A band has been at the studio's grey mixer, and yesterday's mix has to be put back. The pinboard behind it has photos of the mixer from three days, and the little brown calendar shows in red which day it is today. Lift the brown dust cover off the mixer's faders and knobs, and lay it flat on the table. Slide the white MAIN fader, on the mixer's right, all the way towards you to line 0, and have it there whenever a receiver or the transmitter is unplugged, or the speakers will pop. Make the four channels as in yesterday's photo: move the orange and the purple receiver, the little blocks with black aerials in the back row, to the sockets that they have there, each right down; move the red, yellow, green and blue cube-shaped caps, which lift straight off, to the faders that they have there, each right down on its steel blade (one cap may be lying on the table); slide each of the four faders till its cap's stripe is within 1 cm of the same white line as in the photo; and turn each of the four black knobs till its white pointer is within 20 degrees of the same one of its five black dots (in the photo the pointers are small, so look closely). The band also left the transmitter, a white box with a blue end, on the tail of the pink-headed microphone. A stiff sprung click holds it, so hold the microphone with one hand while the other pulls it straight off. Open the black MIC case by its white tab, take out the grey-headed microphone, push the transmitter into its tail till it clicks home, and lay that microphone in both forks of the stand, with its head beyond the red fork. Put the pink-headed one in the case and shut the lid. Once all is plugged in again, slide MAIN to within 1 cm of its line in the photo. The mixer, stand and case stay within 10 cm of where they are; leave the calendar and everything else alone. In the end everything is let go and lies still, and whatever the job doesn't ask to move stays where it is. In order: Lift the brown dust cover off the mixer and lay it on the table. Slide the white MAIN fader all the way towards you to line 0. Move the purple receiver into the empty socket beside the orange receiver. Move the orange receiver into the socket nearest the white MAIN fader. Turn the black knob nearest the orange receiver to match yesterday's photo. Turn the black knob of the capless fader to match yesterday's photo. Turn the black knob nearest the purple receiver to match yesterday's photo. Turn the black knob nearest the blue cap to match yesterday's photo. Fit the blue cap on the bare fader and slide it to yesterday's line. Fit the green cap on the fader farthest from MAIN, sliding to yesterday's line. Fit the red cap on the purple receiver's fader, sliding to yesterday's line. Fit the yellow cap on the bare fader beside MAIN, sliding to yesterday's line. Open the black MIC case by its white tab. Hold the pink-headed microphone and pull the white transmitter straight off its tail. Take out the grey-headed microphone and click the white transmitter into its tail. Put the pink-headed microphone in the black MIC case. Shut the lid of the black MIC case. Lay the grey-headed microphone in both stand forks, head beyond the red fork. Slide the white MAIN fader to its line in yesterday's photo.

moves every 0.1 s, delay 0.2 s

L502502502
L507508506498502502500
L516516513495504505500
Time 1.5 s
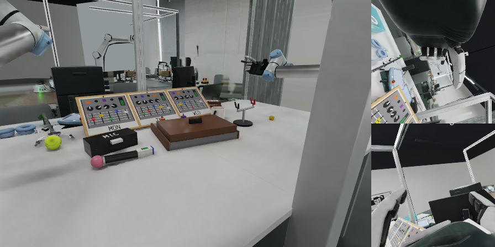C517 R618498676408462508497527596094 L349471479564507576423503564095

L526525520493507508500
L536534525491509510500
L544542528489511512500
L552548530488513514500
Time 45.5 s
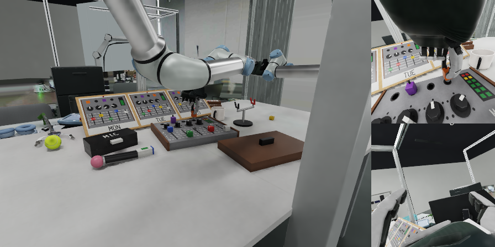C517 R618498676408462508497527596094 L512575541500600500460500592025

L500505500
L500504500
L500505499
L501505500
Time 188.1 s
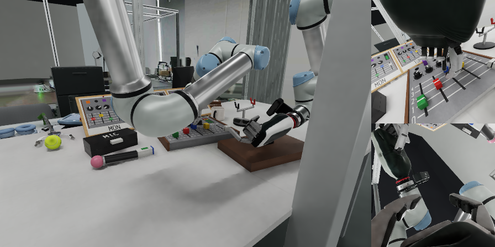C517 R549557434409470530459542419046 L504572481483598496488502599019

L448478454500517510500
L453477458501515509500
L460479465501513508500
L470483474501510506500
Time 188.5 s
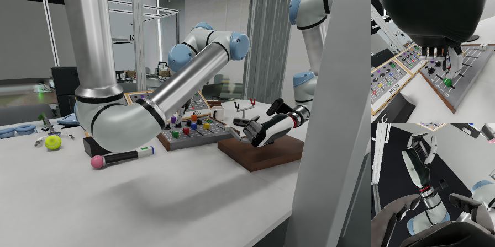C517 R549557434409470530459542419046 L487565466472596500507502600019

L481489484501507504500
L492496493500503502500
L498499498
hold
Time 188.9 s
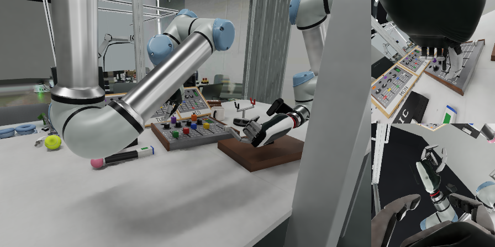C517 R549557434409470530459542419047 L479560459466594504517502598019

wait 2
L498502500
L494508500501502502500
L488515501501505503500
L480523501502508505500
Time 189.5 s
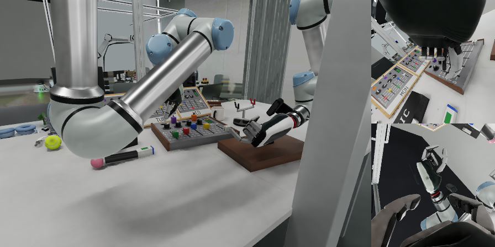C517 R549557434409470530459542419047 L479561460466594504518502598019

L474528501502511507500
L467531500503513508500
L461531499504514509500
L456530496505515510500
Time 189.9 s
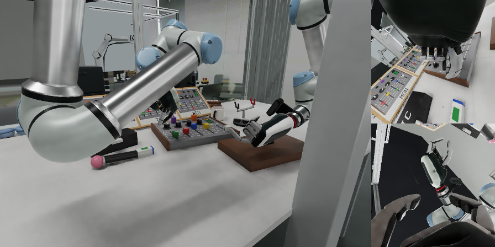C517 R549557434409470530459542419047 L470570460460591512530501595019

L453527494506516511500
L451522491507517512500
L450516488508517512500
L452511485508516512500
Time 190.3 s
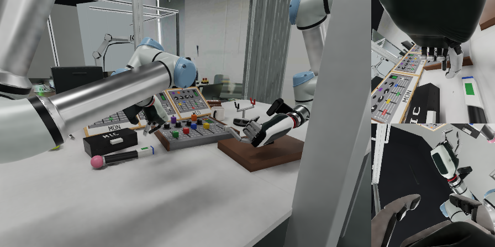C517 R549557434409470530459542419047 L452581458452582530551499586019

L454506483508515511500
L459501482507513510500
L465498482507512510500
L472496484506510508500
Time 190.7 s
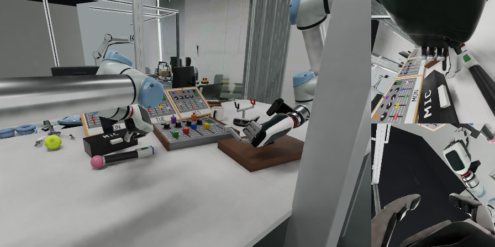C517 R549557434409470530459542419047 L436582452448571548567499574019

L479496486505508506500
L487497491503505504500
L494499495
L498500499
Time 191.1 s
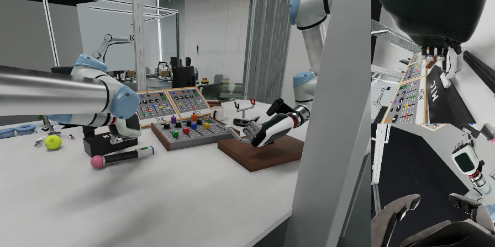C517 R549557434409470530459542419047 L429581448448564556573500568019

hold
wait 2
L499506500
L498512500
L499512500
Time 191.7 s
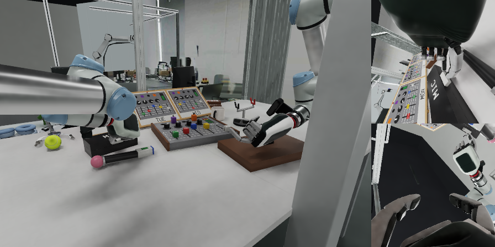C517 R549557434409470530459542419047 L429582447448564556574500568019

L500512501
L499513502
L499511502
L497507504503500502500
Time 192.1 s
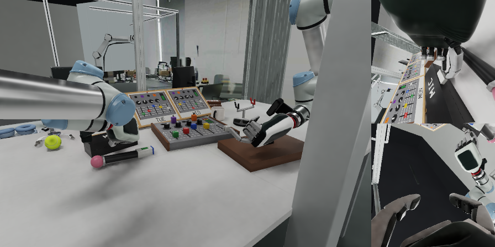C517 R549557434409470530459542419047 L428586448448564556574500568019

L495505507506500505500
L493503509508500507500
L492499509509500508500
L495492506506500505500
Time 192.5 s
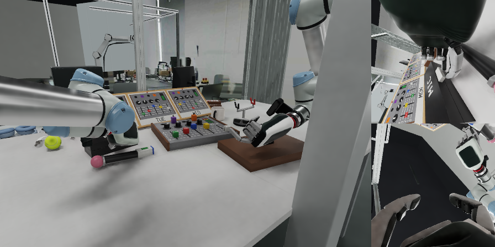C517 R549557434409470530459542419047 L426588451444556561573500568019

L497488502503500503500
L499490500
L498489501498499499500
L498488502496499497500
